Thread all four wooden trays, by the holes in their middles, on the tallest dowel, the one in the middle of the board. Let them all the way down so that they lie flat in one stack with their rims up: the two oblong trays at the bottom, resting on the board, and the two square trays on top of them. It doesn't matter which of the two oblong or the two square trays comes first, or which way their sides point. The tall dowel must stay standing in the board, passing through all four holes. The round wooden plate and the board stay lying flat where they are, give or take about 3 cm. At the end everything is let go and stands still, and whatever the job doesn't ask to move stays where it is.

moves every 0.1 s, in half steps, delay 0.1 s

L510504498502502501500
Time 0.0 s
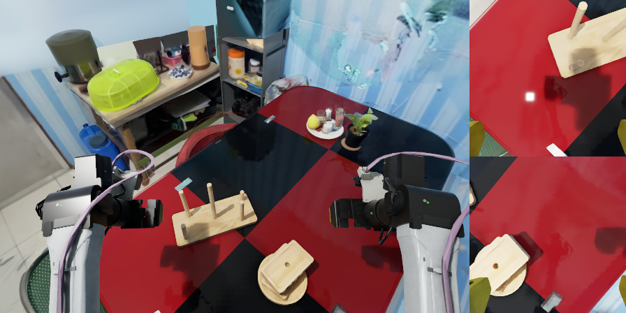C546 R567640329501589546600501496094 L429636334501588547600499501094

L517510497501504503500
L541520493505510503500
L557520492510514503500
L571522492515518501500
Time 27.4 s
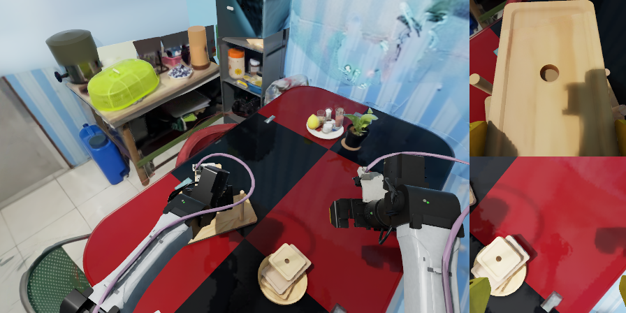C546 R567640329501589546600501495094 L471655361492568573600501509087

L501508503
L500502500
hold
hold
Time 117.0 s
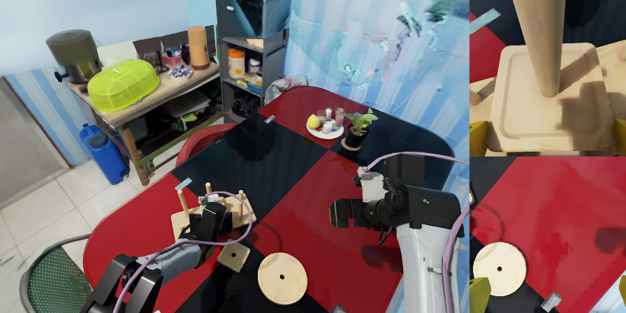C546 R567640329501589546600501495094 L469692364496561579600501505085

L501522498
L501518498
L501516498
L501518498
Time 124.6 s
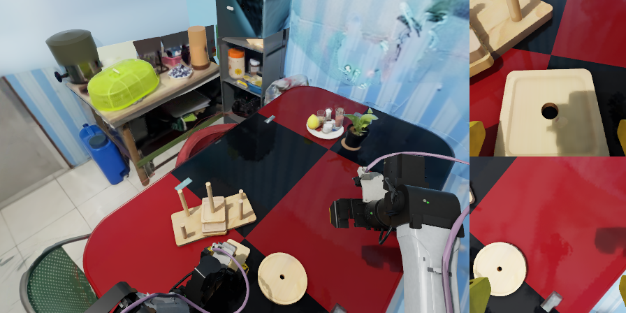C546 R567640329501589546600501495094 L485705332542554573587499450094

L497510496
L497506496
L499504497
hold
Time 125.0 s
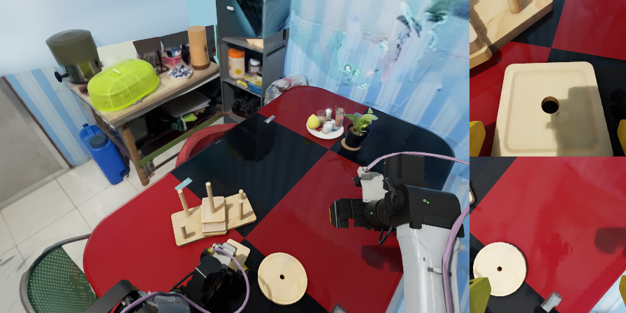C546 R567640329501589546600501495094 L485706331542555572587499450094

hold
hold
hold
hold
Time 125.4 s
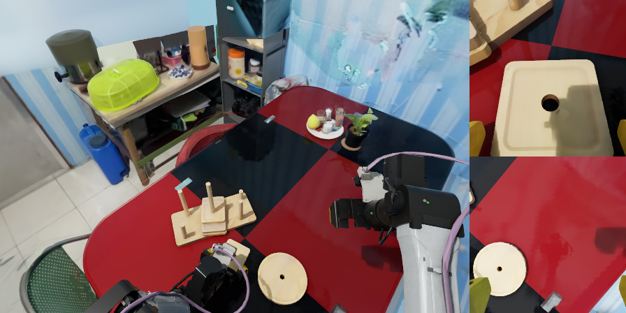C546 R567640329501589546600501495094 L485706331541556572587499451094

L500502500
L499508497499500502500
L497512496
L498512495496500503500
L500512496
L500512496498500504500
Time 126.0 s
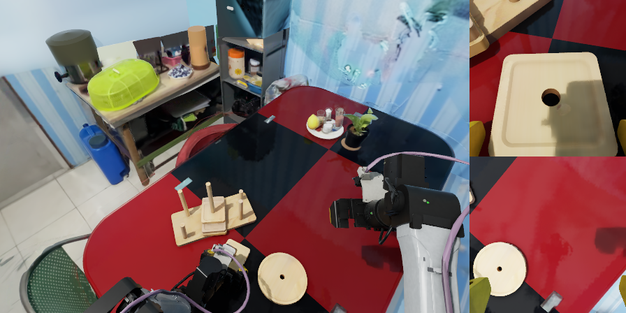C546 R567640329501589546600501495094 L484708331541558571587499451094

L499510497
hold
hold
hold
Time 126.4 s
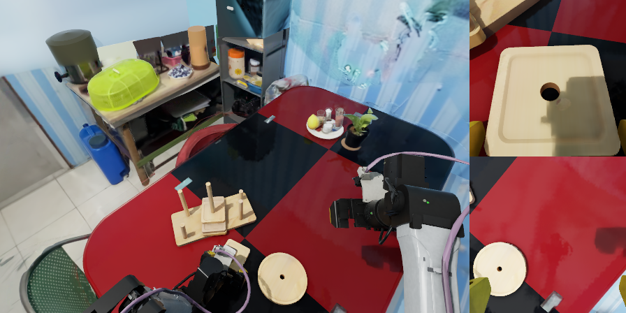C546 R567640329501589546600501495094 L484709330540559570587500451094

L500500500501500498460
L500498500501500498460
L500500500501500498460
L500500500500500500460
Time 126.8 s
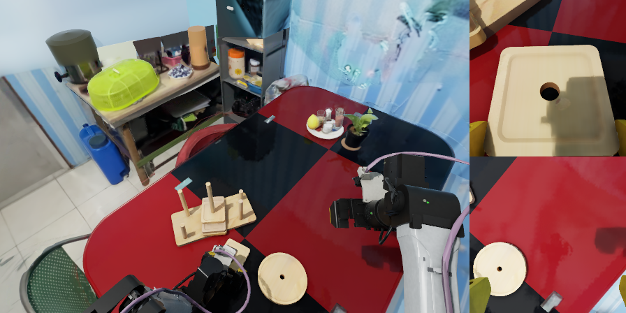C546 R567640329501589546600501495094 L484709330540559570587500451086

L500500500500500500460
L502494501501500498490
L502488501504500497490
L505476504507500495490
L507462508511500492490
L507442508512500490490
L505428507509500491490
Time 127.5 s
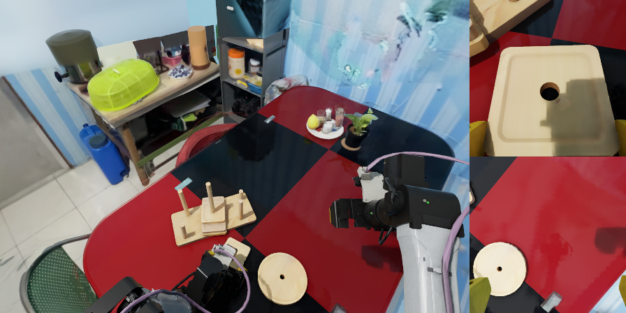C546 R567640329501589546600501495094 L484707331541557572587499451086

L500408509504496497490
L495396511497492501490
L482390514490484506490
L468400511483478512490
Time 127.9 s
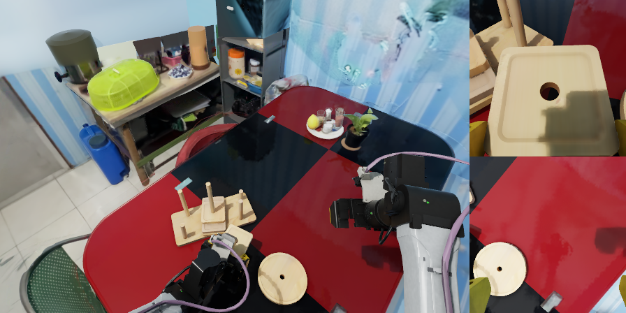C546 R567640329501589546600501495094 L487688334543548577588497452086

L454412511477470515490
L446416509477464515490
L440414513478458514490
L434406517481454511490
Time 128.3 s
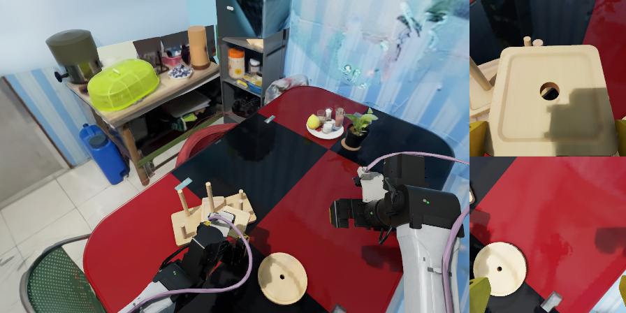C546 R567640329501589546600501495094 L485667339533551579593497463086

L430410534485450508490
L427420549488448507490
L432452560488454507490
L441474565490462506490
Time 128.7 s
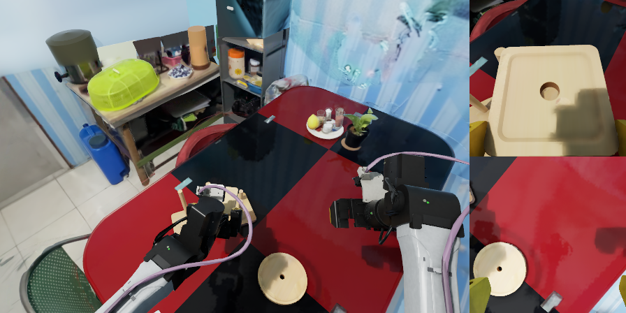C546 R567640329501589546600501495094 L479649347515553583599496485086

L449488562493472505490
L460498554496480503490
L470498548499486502490
L478496540503490499490
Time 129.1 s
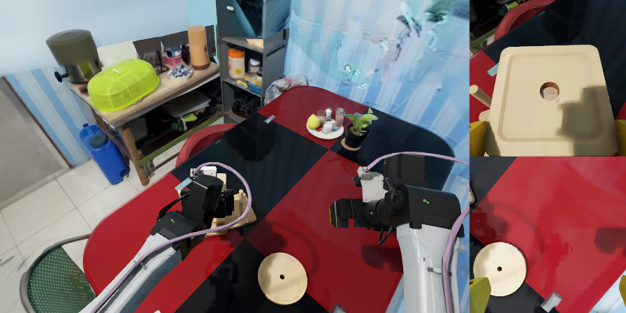C546 R567640329501589546600501495094 L472648357502557582600498499086

L487490536505494498490
L491488531508496497490
L494486526511498496490
L496486522511498496490
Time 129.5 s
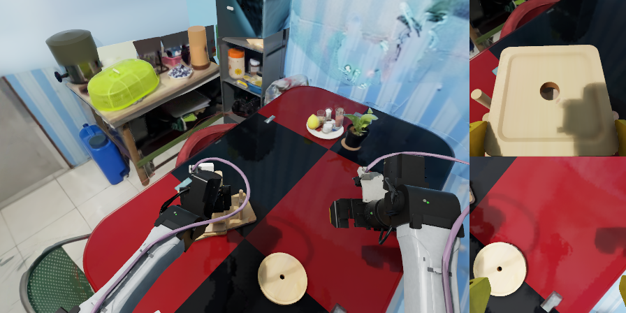C546 R567640329501589546600501495094 L470651362498558582600499503086

L496492518508500497490
L494502513502500501490
L493508510
L492512507
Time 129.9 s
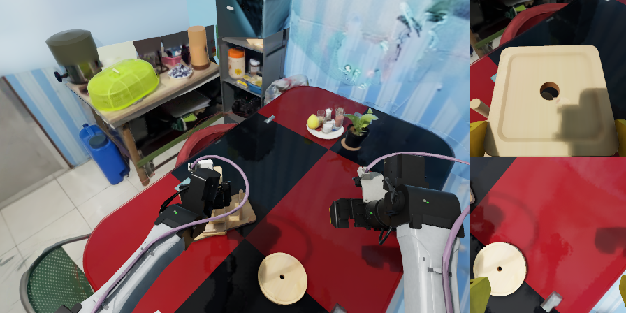C546 R567640329501589546600501495094 L470650364498555583600497504086

L492510507498500504490
L492510507
L493510505
L494506504
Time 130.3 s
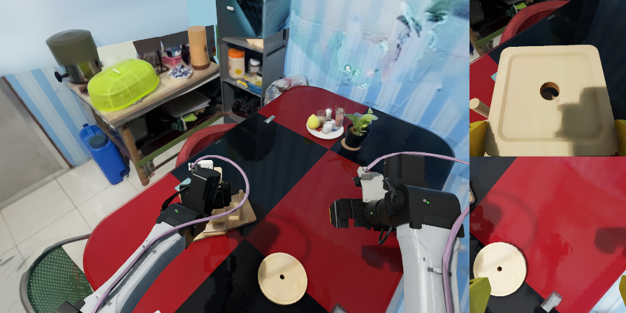C546 R567640329501589546600501495094 L470651365498556583600497504086

L492506503
L492504503
L493506501
L497504501
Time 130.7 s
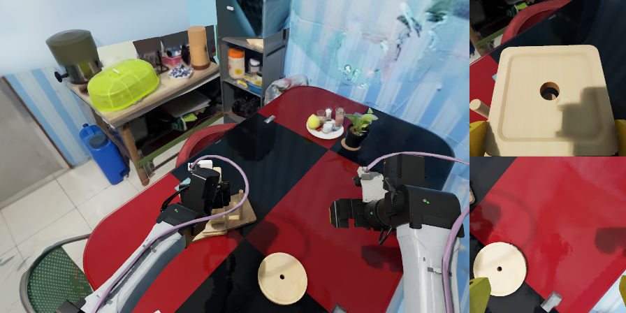C546 R567640329501589546600501495094 L469651365497556583600498505086

hold
hold
hold
hold
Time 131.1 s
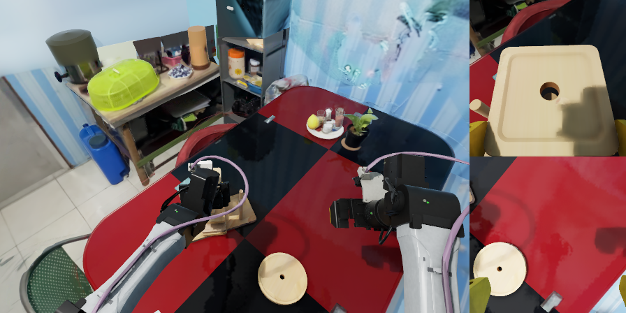C546 R567640329501589546600501495094 L469652365497556583600499504086

L499502497
L499506497497498501490
L499508497
L498508499
L499508497
L499508497
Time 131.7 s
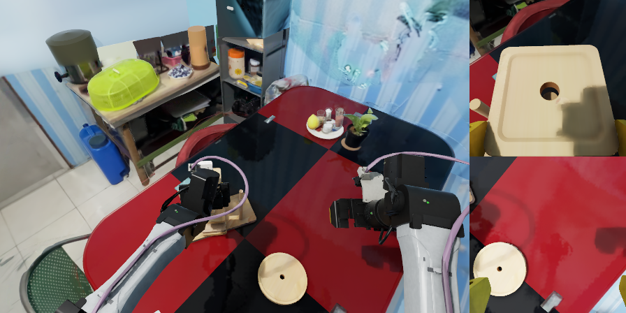C546 R567640329501589546600501495094 L469652365497556583600499504086

L500506500
hold
hold
hold
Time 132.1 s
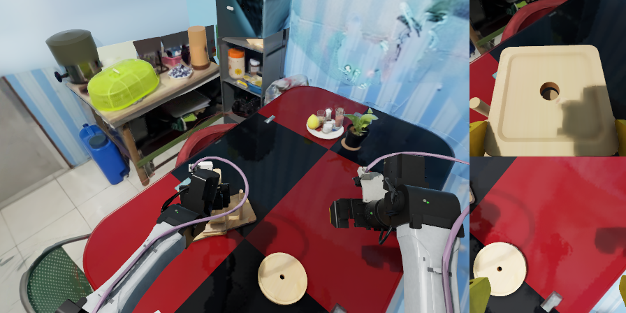C546 R567640329501589546600501495094 L469653365497557582600499504086

hold
hold
hold
hold
hold
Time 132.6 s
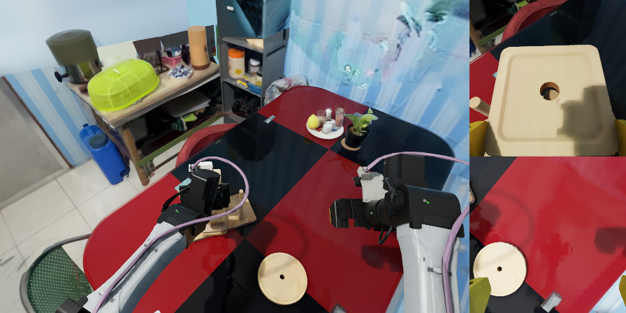C546 R567640329501589546600501495094 L469653365496557582600499505086

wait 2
L500504500497500501490
L500510500
L502514501495500502490
L502516501495502502490
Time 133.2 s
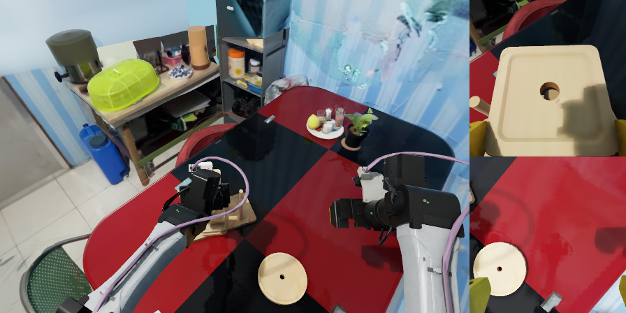C546 R567640329501589546600501495094 L469654365496557582600499505086

L502516501495500502490
L502514501495502502490
L502512501
L500512500495502502490
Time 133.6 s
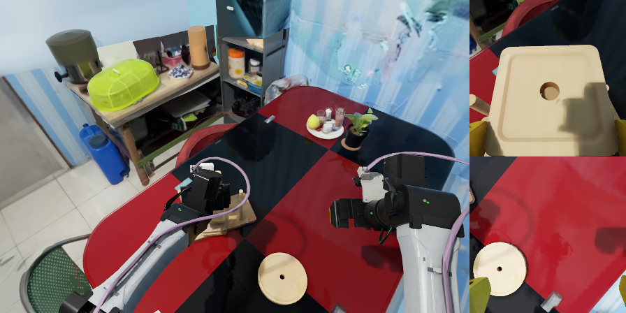C546 R567640329501589546600501495094 L469656366495559581600500505086

L501508498
L502506496
L502504496
L502502496
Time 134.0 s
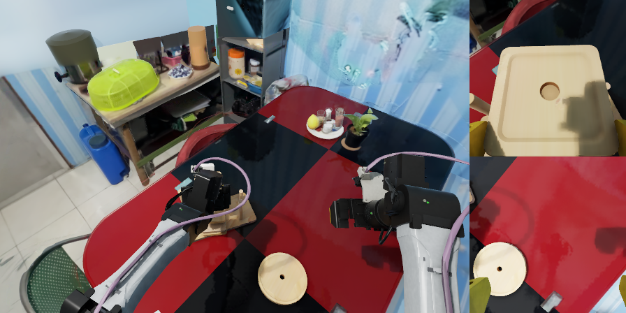C546 R567640329501589546600501495094 L469657366495559580600501505086

L501502498
L501502498
hold
hold
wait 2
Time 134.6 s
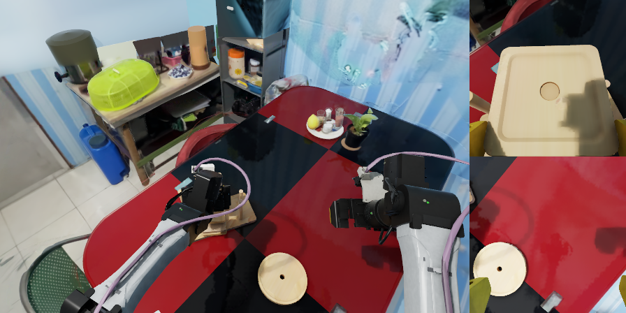C546 R567640329501589546600501495094 L469657366496560580600501505086

hold
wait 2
L502504501503500499490
L502512501505500498490
L502530501
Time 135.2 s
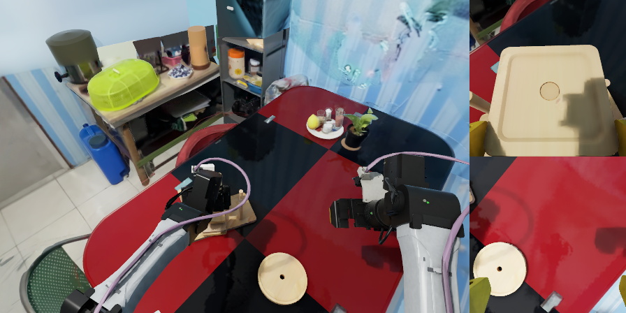C546 R567640329501589546600501495094 L469658366496561579600501504086

L500548500
L501568498
L502578501
L502562501
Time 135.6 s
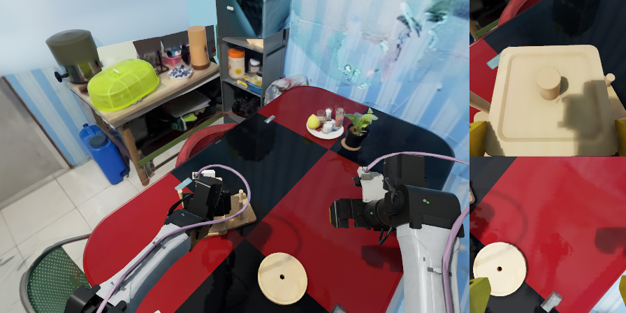C546 R567640329501589546600501495094 L469665365496560580600501504086

L504568502
L504574502
L503570499
L503572499
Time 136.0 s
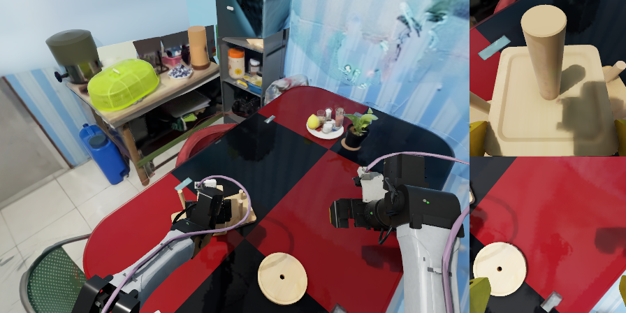C546 R567640329501589546600501495094 L469676365496560580600501504086

L503562499
L503554499
L503550499
L503542499
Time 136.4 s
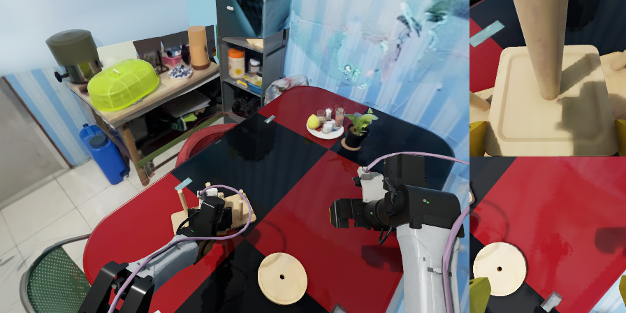C546 R567640329501589546600501495094 L469686365496561579600501504086

L502538496
L502528496
L502522496
L501520498
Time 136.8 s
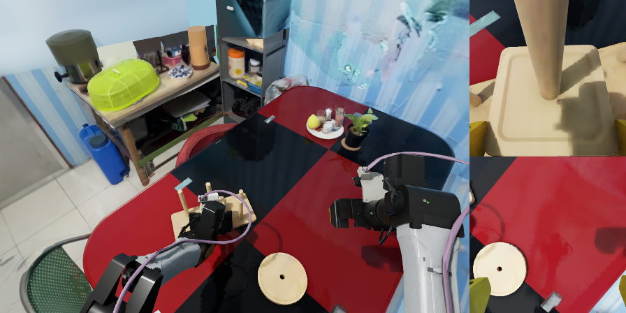C546 R567640329501589546600501495094 L469691365496561579600501504086

L502522496
L500524496
L502522496
L500520496
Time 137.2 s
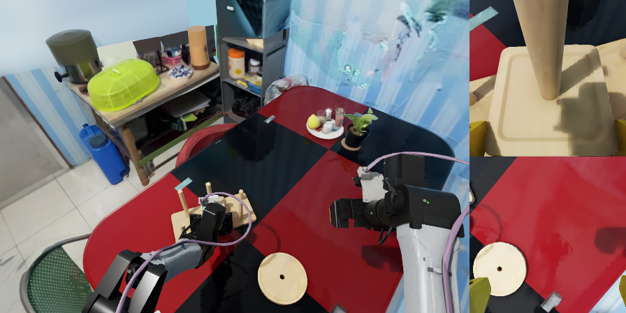C546 R567640329501589546600501495094 L469694366496560580600501504086

L500514496503498499514
L500510496504498500510
L500506496504498500509
L498508495
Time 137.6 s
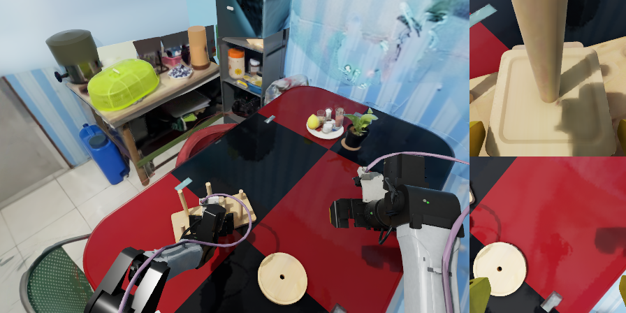C546 R567640329501589546600501495094 L470695366496560580600500504094

L497510492
L495512491
L495512491
L498506495
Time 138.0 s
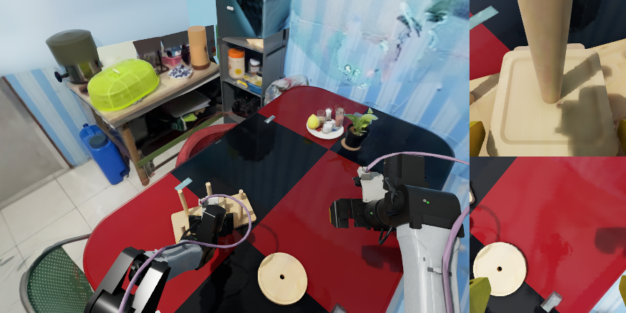C546 R567640329501589546600501495094 L469696366496559581600500505094

hold
hold
hold
hold
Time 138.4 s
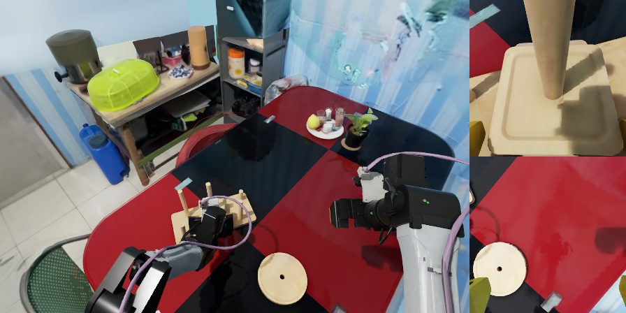C546 R567640329501589546600501495094 L469696365495559581600501506094

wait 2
L500494500
L500488500
L500472500
L500456500
L501430494
L504404488
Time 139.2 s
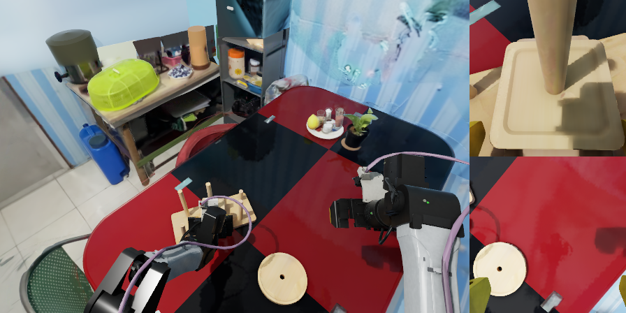C546 R567640329501589546600501495094 L469696364494560580600502506094

L503404481
L502418474
L496446476
L495464479
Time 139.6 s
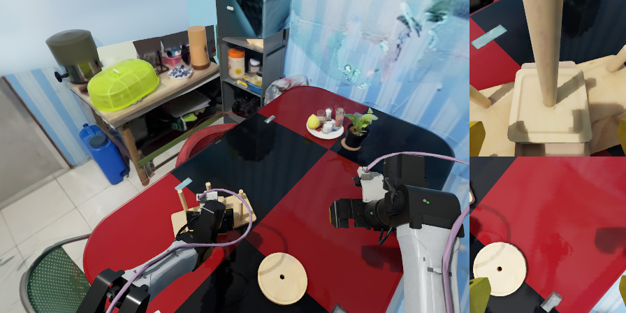C546 R567640329501589546600501495094 L470683362496557582600500505094

L495476488
L496478494
L499474497
L500472500
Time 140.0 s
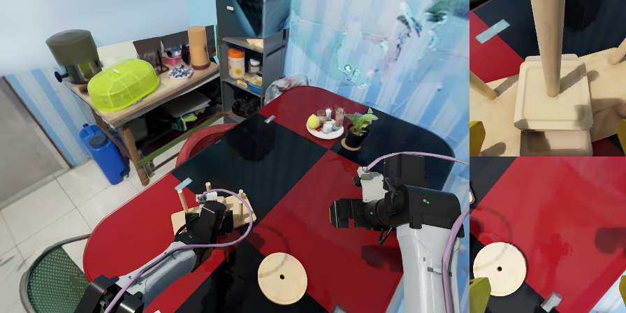C546 R567640329501589546600501495094 L469683360495560580600502505094

L501470503
L501468503
L501472503
L499482502
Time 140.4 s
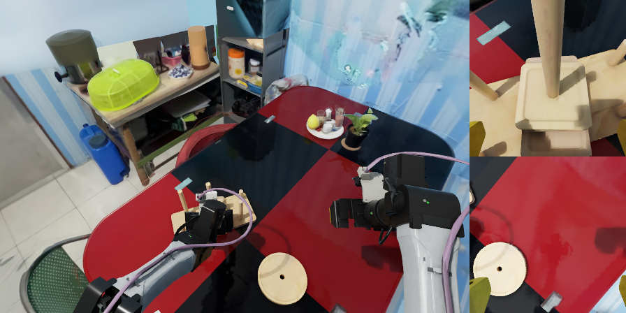C546 R567640329501589546600501495094 L469680360495559580600501506094

hold
L498504499
L500504500
hold
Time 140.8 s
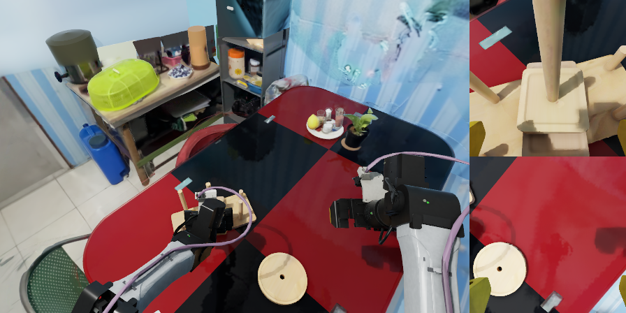C546 R567640329501589546600501495094 L469679360495559581600501506094

hold
hold
hold
hold
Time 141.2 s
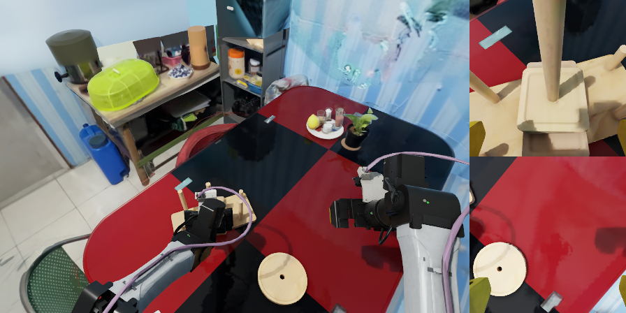C546 R567640329501589546600501495094 L469679360495559581600501506094

hold
hold
hold
hold
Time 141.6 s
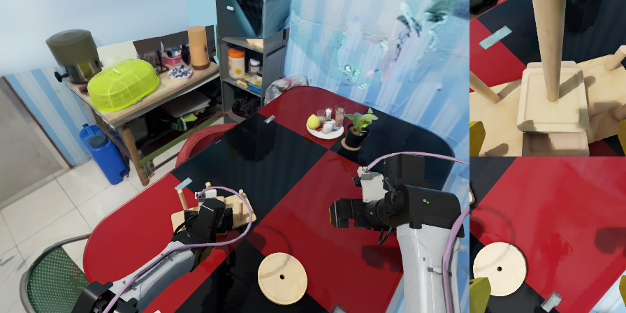C546 R567640329501589546600501495094 L469679360495559581600501506094

hold
hold
hold
hold
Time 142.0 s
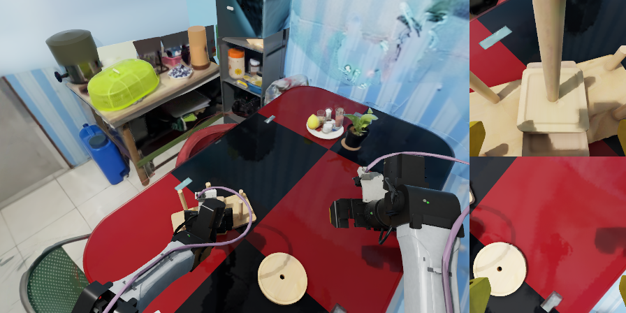C546 R567640329501589546600501495094 L469678360495559581600501506094

done
